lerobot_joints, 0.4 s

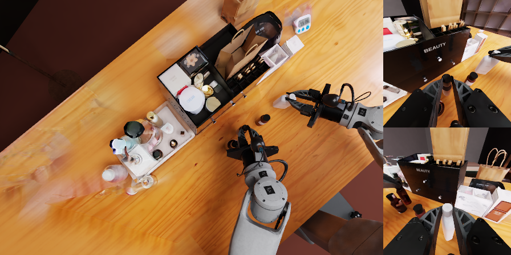R joints -110 -85 99 -120 -7 31 35, 443 -161 137, 84 37 -41, 40 -92 0, 20. L joints 56 -42 -27 -118 -70 33 31, 454 23 146, 65 -45 -61, -57 -82 0, 19. Camera 476 222 918, 11 -9 -99, -63 -78 0
{"right_j1.pos": -109.6, "right_j2.pos": -85.4, "right_j3.pos": 99.2, "right_j4.pos": -120.4, "right_j5.pos": -7.5, "right_j6.pos": 31.1, "right_j7.pos": 35.0, "right_grip.pos": 24, "left_j1.pos": 55.7, "left_j2.pos": -41.5, "left_j3.pos": -27.0, "left_j4.pos": -117.9, "left_j5.pos": -70.3, "left_j6.pos": 32.6, "left_j7.pos": 31.3, "left_grip.pos": 24}

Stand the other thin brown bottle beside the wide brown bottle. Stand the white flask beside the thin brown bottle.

{"right_j1.pos": -111.4, "right_j2.pos": -86.4, "right_j3.pos": 97.9, "right_j4.pos": -120.9, "right_j5.pos": -8.2, "right_j6.pos": 29.6, "right_j7.pos": 33.9, "right_grip.pos": 0, "left_j1.pos": 58.5, "left_j2.pos": -44.6, "left_j3.pos": -23.8, "left_j4.pos": -117.7, "left_j5.pos": -66.9, "left_j6.pos": 30.4, "left_j7.pos": 34.2, "left_grip.pos": 0}
